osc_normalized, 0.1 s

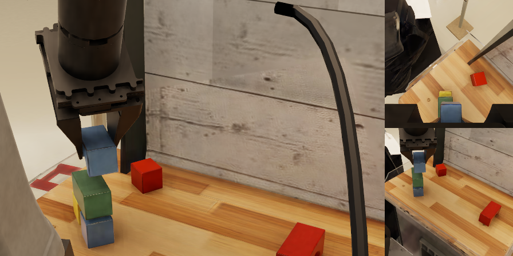R 252 118 101, 37 39 -84, 74 -67 1, 28. Camera -205 -241 390, 80 43 -42, 48 -88 0

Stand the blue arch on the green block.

[-0.007, -0.003, -0.019, -0.002, 0.003, -0.005, 1.00]
